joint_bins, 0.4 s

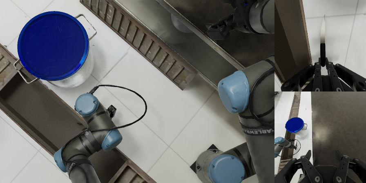R joints -109 -74 -78 -92 98 -18, 377 -433 568, 48 -2 -88, -1 -100 2, 87. L joints -99 -107 -116 -59 88 -13, 432 -9 33, -17 -1 -99, 7 -100 0, 18. Camera 282 -38 1436, 11 -11 -99, -69 -73 0

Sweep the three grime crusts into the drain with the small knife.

128 128 128 128 128 128 254 128 126 127 131 128 128 1
